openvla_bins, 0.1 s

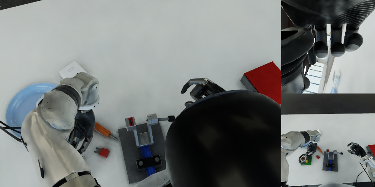R 109 11 688, -98 15 -16, 21 84 -50, 26, tips -5 -71 136, -6 -110 134, 5 -76 88, 19 -80 85, 30 -85 75. L -159 140 669, -33 87 -38, 4 41 91, 20, tips -1 79 133, -3 112 133, 7 79 84, 22 81 85, 36 82 77. Camera 714, 0 -50 -86

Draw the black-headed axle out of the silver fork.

128 128 128 128 128 128 91 128 128 128 128 128 128 128 128 128 128 128 128 128 128 128 128 128 128 128 128 128 91 127 126 129 128 130 128 128 128 128 128 128 128 128 128 128
